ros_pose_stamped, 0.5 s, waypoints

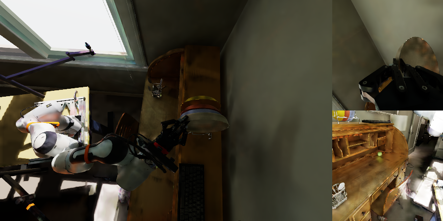R 832 -202 695, 77 62 14, 60 -65 -46, 9. Camera 739 -320 1270, 3 28 -96, 99 -13 0
pose: {position: {x: 0.8324, y: -0.2015, z: 0.6946}, orientation: {x: -0.654, y: -0.062, z: -0.630, w: 0.415}}
gripper: {position: 0.0091}

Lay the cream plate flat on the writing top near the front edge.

pose: {position: {x: 0.8304, y: -0.2012, z: 0.6986}, orientation: {x: -0.651, y: -0.065, z: -0.630, w: 0.418}}
gripper: {position: 0.0000}
